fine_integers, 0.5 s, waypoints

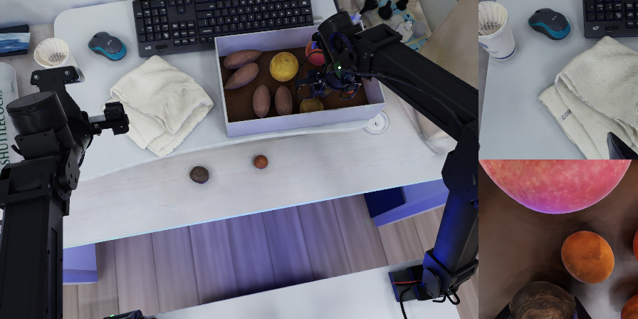R 447 -183 78, 26 2 -97, -2 -100 -2, 36. L 407 308 217, 75 -3 -67, -3 -100 0, 87. Camera 73 93 821, 31 -6 -95, -18 -98 1
44717,-18254,7779,-30961,369,-4052,3642,40710,30756,21748,28518,-469,12778,8697

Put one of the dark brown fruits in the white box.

44771,-18245,7773,-30956,371,-4080,4839,40719,30751,21745,28519,-468,12775,8736
